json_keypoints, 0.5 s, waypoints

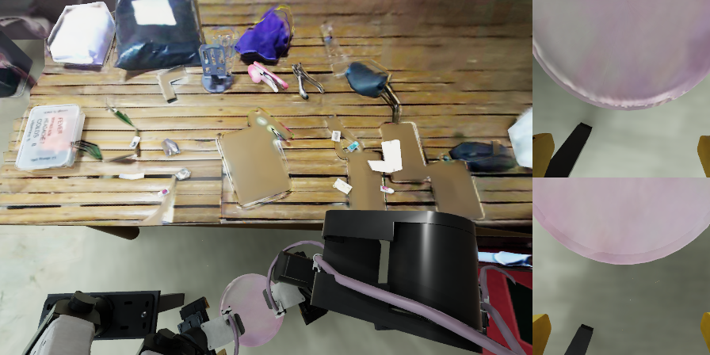R 31 -74 328, -13 27 -95, 92 38 -2, 94. L -52 126 328, 11 -24 -97, -91 -41 0, 94. Camera 49 1 1037, 37 -2 -93, -3 -100 1
{"right": {"points": [46.6, -106.6, 442.6, -21.9, -95.8, 329.3, 83.5, -52.2, 327.1]}, "left": {"points": [-65.4, 154.3, 444.0, -104.4, 102.3, 328.2, -0.5, 149.2, 328.1]}}

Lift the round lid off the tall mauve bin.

{"right": {"points": [47.5, -99.3, 442.0, -21.6, -86.6, 329.3, 82.7, -40.7, 328.1]}, "left": {"points": [-65.8, 154.4, 443.6, -102.5, 101.4, 327.5, 1.1, 148.9, 328.9]}}
